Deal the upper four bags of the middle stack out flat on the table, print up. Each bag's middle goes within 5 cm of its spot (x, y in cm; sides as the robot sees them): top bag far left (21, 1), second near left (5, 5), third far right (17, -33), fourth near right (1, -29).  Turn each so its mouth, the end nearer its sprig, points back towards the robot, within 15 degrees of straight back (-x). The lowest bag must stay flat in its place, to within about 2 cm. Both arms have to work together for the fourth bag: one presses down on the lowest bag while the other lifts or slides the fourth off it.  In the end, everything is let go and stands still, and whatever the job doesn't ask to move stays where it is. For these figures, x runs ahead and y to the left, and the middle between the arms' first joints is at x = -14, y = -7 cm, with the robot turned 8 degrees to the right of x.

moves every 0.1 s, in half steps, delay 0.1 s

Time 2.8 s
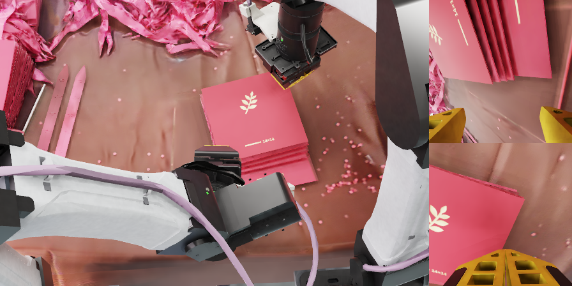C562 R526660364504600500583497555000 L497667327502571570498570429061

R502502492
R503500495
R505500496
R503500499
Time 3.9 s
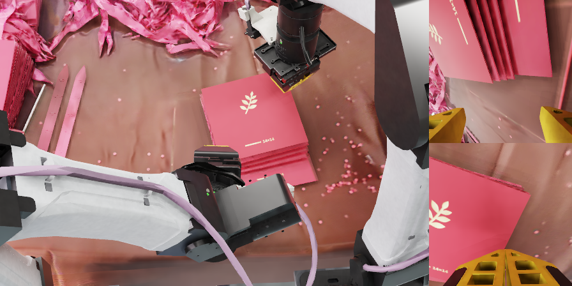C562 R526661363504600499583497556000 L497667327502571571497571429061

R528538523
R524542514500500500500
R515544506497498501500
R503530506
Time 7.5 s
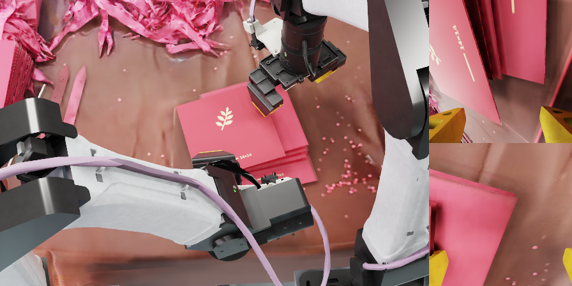C562 R528669364505600500582496557093 L496672327490573568508568427061

R489500487 L506484510507496499500
R494500490 L506484510507498499500
R493500492 L507484508508498498500
R493500492 L508484509508498498500
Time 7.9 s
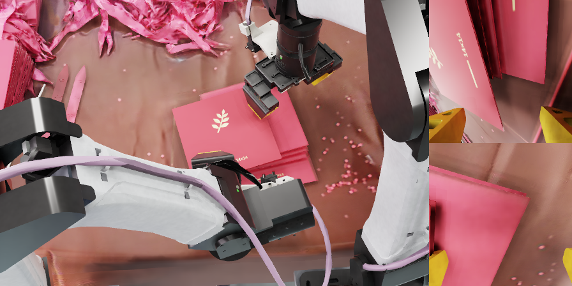C562 R527669363505600499582496557093 L495672327489573568510568428061

R495500493 L507486508505498498500
R495500493 L505490507
R498500495 L501496503
R499500497
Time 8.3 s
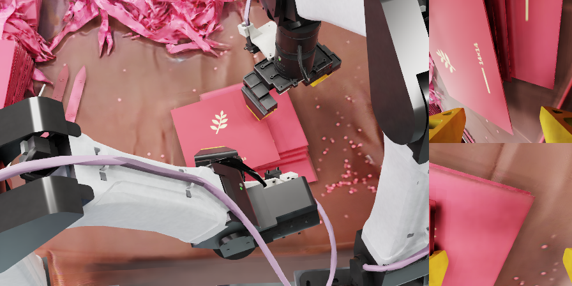C562 R527669362505600500582496556093 L497670328489571569511570430061

hold
hold
hold
hold
R500490488494500499460 L506506494501494498500
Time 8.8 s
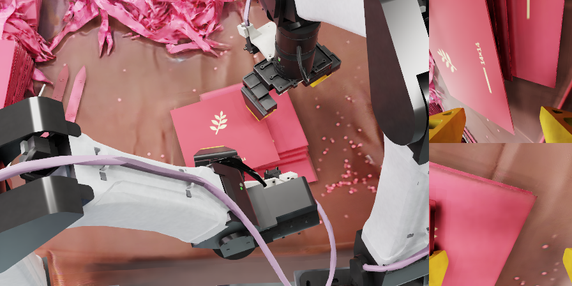C562 R527669362505600500582496556093 L496670328489571570511570430061

R497480480488500500460 L511510488501488498500
R462472502490496501460 L508512498501490498500
R428462533498494503460 L502510508501494498500
R386466559505488507460 L494506519
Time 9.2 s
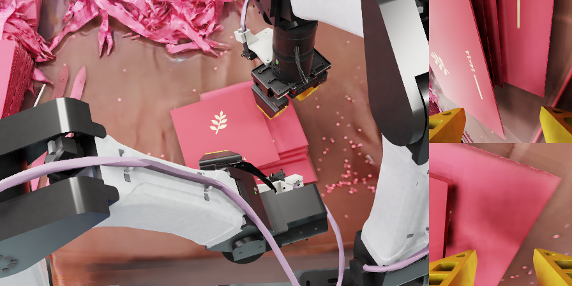C562 R524667359505600494581499559036 L498672327486571569513570430061

R368484558504486509474 L492508526
R385506536502488505491 L488508533
R405518522502492505500 L486510533
R448522507501498503500 L480510530500502504500
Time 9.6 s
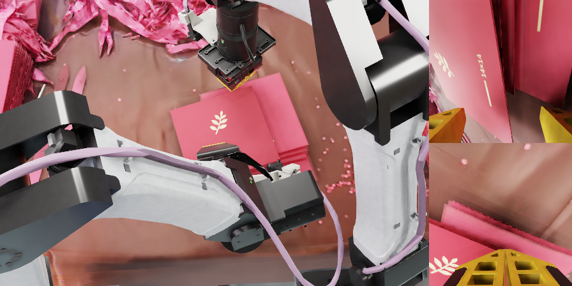C562 R503665366502600497574501567000 L497672331485571569516571431061

R475520507502502501500 L482508524498500503500
R493514512 L489506515
R500514512502504501500 L492506507
R503514511 L496506500
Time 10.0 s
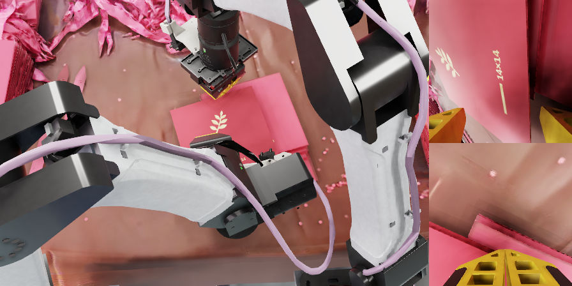C562 R499667364501600496573502569000 L495672334483570569517571432061

R501510514 L497506498
R501508514 L496506500
R500508516 L496506500
R500508516 L496506500
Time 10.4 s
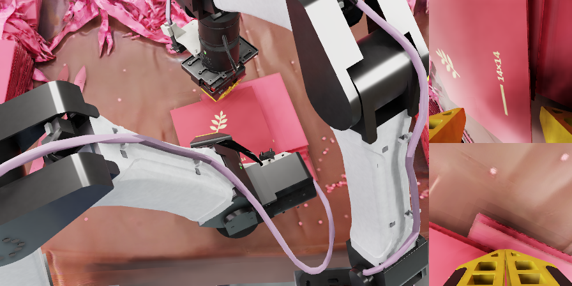C562 R499668364502600495573502568000 L495672335483570569516571431061

R500508516 L497504498
R501506514
R500504512
R500502509
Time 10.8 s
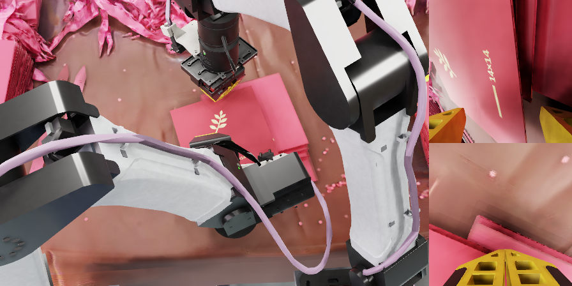C562 R499669364501600496573502568000 L494673335483570569514571431060

R500500509
R501498507
R502496505
R502496504
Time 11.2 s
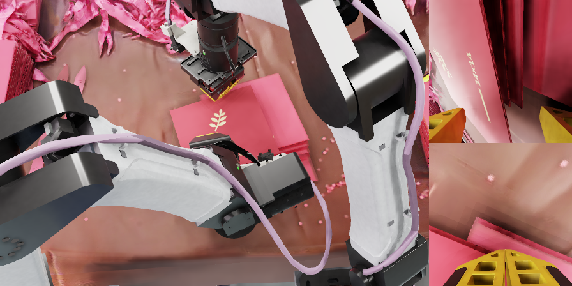C562 R498669365501600496573502568000 L494673335483570569515571431060

hold
L489490499500500504500
L479478500501498510500
L481460501503498511500
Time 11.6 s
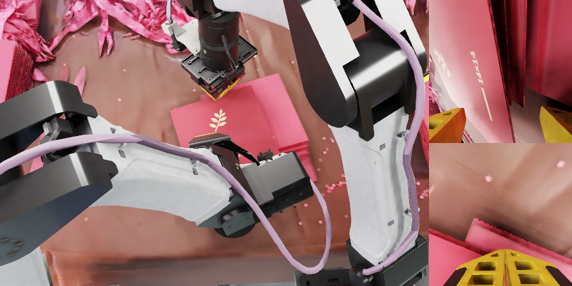C562 R499669365501600496574502568000 L494673335483571569515571431060

L484440505507498511500
L493422512512496507500
L501408519519494504500
L503404527521492500500
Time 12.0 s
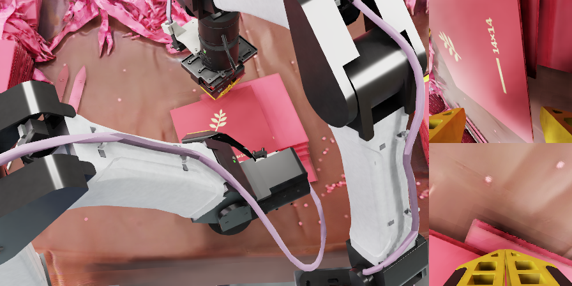C562 R499669365501600496574502568000 L491668334480571568512570430060

L501406531523490499500
L503416531522490498500
L505424532521490496500
L504442525518492496500
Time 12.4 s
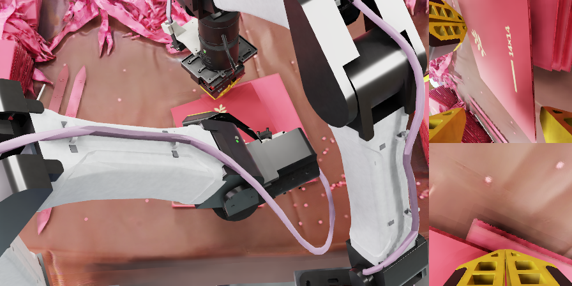C562 R498669365501600496574502568000 L492659336479568570514573433060

L503454520517494498500
L503460515515496497500
L504462514515496497500
L506462515515496497500
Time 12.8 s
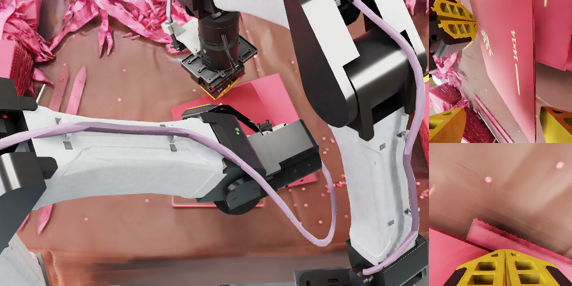C562 R498669365501600496574502568000 L492657337478567570515574434060

L506464515515496497500
L506468513514496496500
L504476509509498496500
L502488504
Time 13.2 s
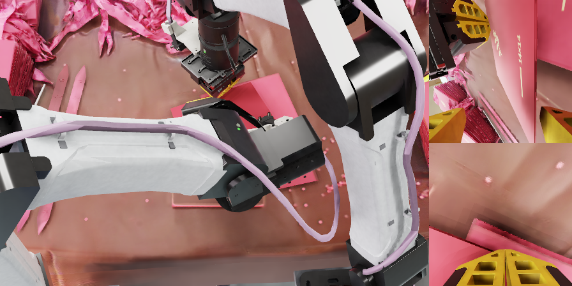C562 R498669365501600496574502568000 L492653339477564573517577438060

L502496501
hold
hold
hold
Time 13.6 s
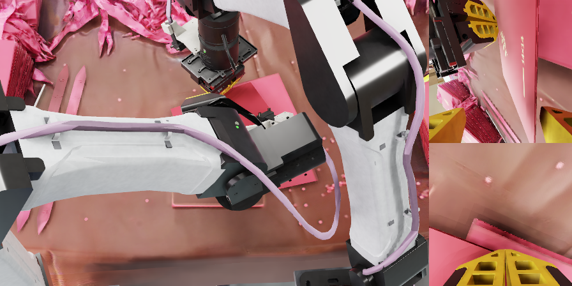C562 R498669365501600496574502568000 L492652339477563574518578440060

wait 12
L501504498499500502460
L501502498499500502460
L500502500499500502460
L498504499499500502479
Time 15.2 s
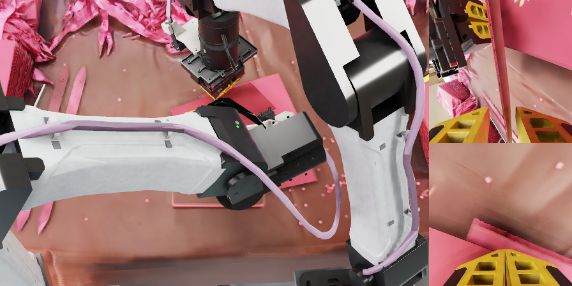C562 R498669365501600496574502568000 L492652340478563574518578440014

L498506499499500502493
L498504499
L497504501
L497504501
R501488498 L498504499
R501474498 L498504499
R517460503 L488494489488498505498
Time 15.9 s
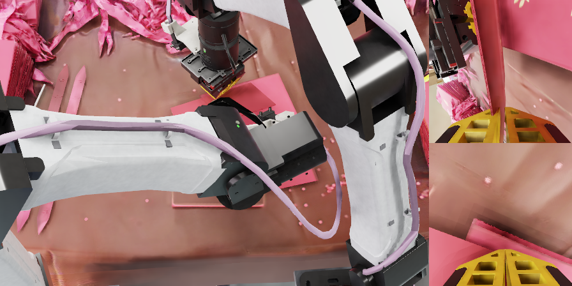C562 R499669365501600496574502568000 L493652339478563574519578440004

R535448508 L475484479478496506498
R570434526 L477454480474482485498
R597422544507500504500 L477428484472466464498
R615424553507498504500 L472412493474436437498
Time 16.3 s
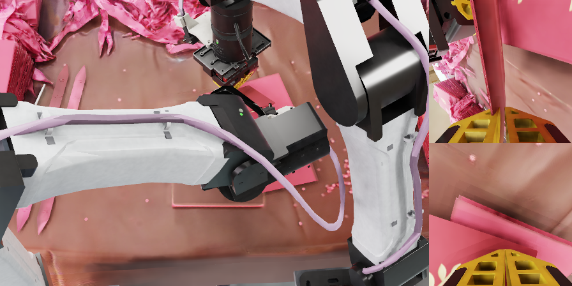C562 R506663366503600493575503566000 L492649339476568569522573435004

R621432555507494504500 L469402501476412417498
R619448554506490501500 L465414505475390410498
R620460552504488500500 L461428503472376408498
R598468546504486500500 L462448502468366415498
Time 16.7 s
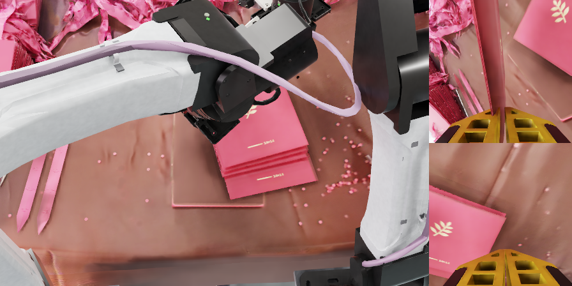C562 R527654374501600495578503563000 L489634343480583552571549449004

R579480543504486500500 L468466500463360419498
R541496525500486500500 L472492505458354432498
R514508515498488499500 L474506506454350439498
R500514509496490500500 L479514520460346445498
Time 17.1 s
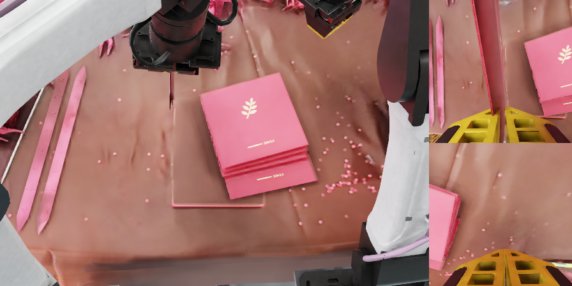C562 R540649379500600497576501564000 L483628349488595528599510509004

R496514511498494499500 L483516534467344449498
R497512514 L480514528475344456498
R497512514 L473510519481346461498
R496510511 L468506507482356471498
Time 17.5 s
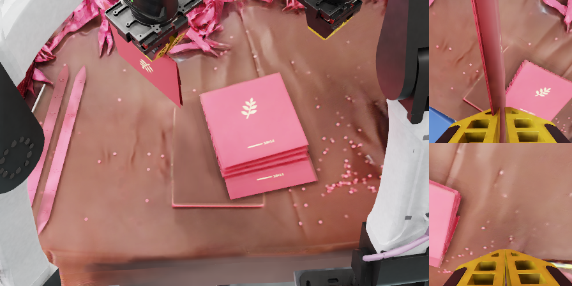C562 R540650379501600496575502566000 L479631358498600508566495575004

R497506510 L469504506483364477498
R497502510 L478524506476392486498
R498498508 L484544507469414494498
R497500505 L494564503465444501498
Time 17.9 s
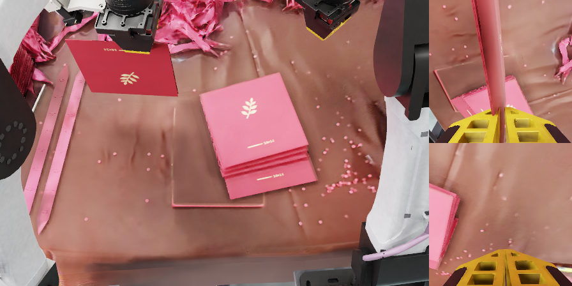C562 R540651380501600495574502567000 L473633361504600502509498600004

R499500502 L498572495463464504498
L499556486470480504498
L498538483476486502498
L495514484484490500498
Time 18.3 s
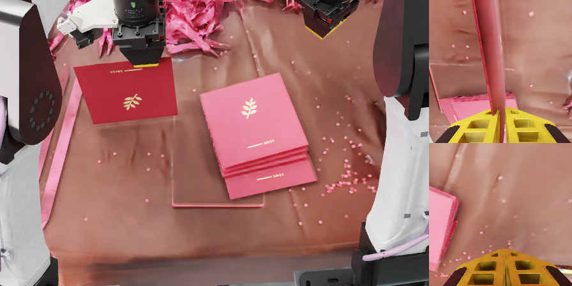C562 R540651381501600496574502567000 L473646363502599487492513599004

L495500484489492499498
L495494484491494500498
L495492484491494500498
L495492484491496500498
L496492482491496500498
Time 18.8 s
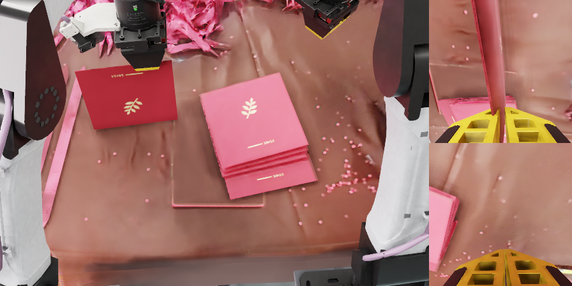C562 R540651381501600496574502567000 L473647363502599485490515598004

L497496485493496501498
L498498487496496500498
L499498493
L498498495
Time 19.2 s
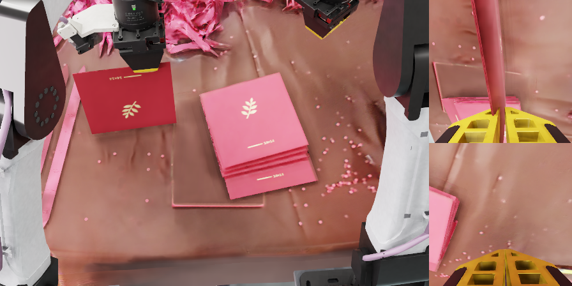C562 R540651381501600496574502567000 L473647361502598482489518598004

L498500496
hold
hold
hold
hold
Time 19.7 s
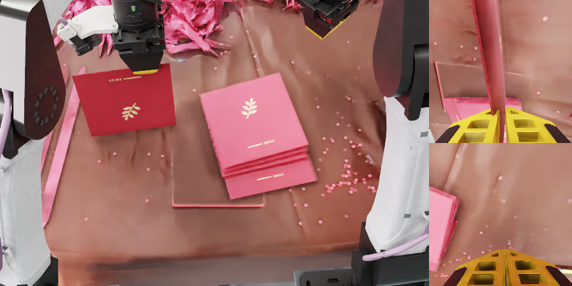C562 R540651381501600496574502567000 L472647361502598481488519597004

L502502505503502499540
L504508509505502498540
L504514498501502498540
L502518485497504498519
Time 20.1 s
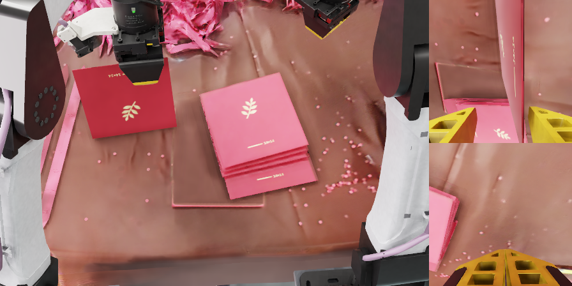C562 R540651381501600496574502567000 L472648360502598480488520597045

L500516496494504499511
L501512514495504497500
L501516542
L500528560
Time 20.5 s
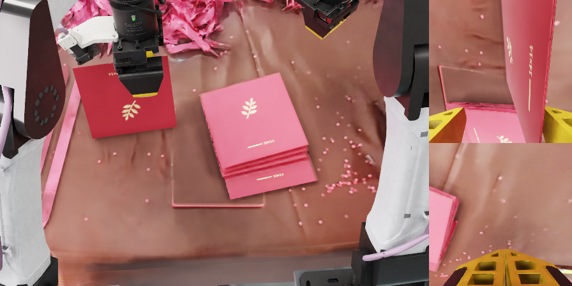C562 R540651381501600496574502567000 L472650360502597478488522597060

L498548561497504498500
L494556554494506499500
L493562544492506498500
L494564543490506497500
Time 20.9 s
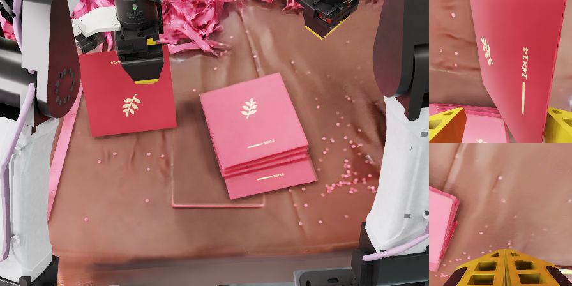C562 R540651381501600496574502567000 L471656369503597477487523596060

L494570531488506498500
L493574524486506497500
L491578511482506499500
L490580506482506499500
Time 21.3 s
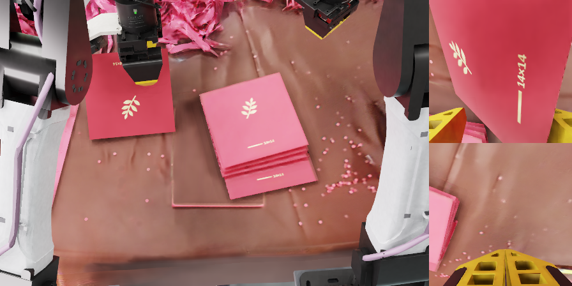C562 R540651381501600496574502567000 L469666374503596471487529595060

L494564519494506499500
L499546534505504498500
L502522545515510494500
L499510546520514493500
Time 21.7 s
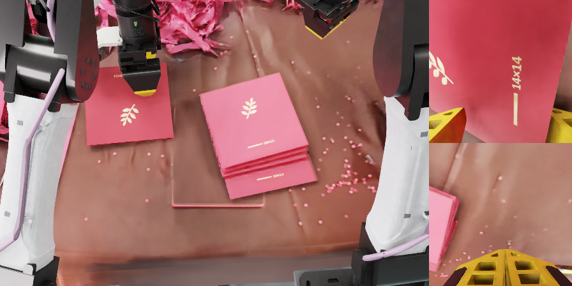C562 R540651381501600496574502567000 L468675375503594467487533594060

L500504541521534491500
L500498537525550489500
L503472531535578487500
L508442527546600487500
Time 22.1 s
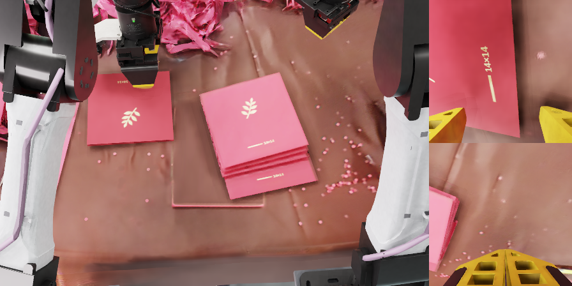C562 R540651381501600496574502567000 L468676379504596474501526597060

L515408506557622489500
L523390488564636493500
L532400460564644502500
L537418452563648510500
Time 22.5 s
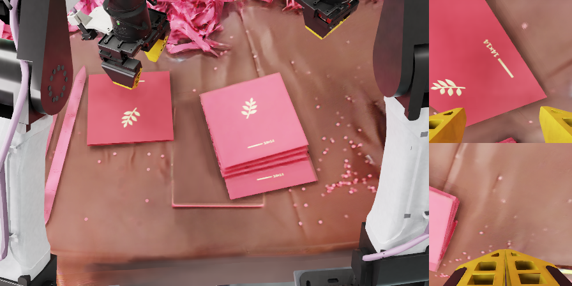C562 R540651381501600496574502567000 L468664373502600492552506585060

L536444445562646521500
L535456442559644529500
L535464442559642538500
L538466446560638543500
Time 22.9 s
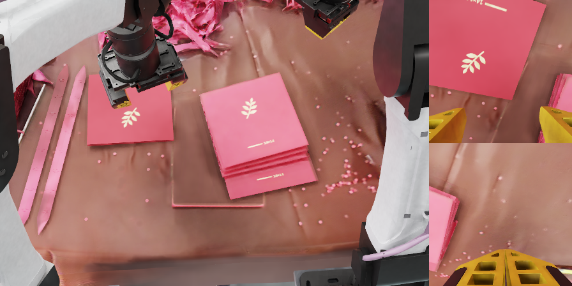C562 R540651381501600496574502567000 L472656355498599514595497530060

L542472446561632551500
L546476448560628557500
R483506474500504500500 L559482453561624562500
R464512450501506498500 L569486456562622565500
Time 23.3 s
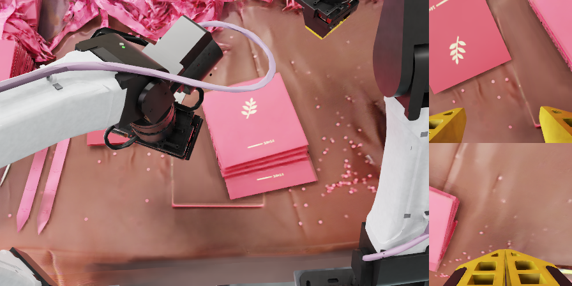C562 R540651380501600496574502567000 L478656337494593537591520463060

R440520423504510498500 L586502457559618566500
R425512418513514498500 L600512458555616566500
R432520441519518499500 L592524479546596561500
R446534462520520502500 L582538494539578557500
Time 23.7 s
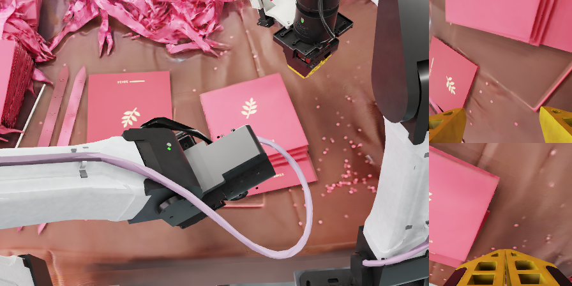C562 R531658364504599490575504566000 L489660324497581558538555426060

R469526494519518504500 L555532513529550542500
R486510513517514503500 L540520518524532527500
R491490527517510503500 L530502520519518511500
R492484526517506503500 L528494516515512502500
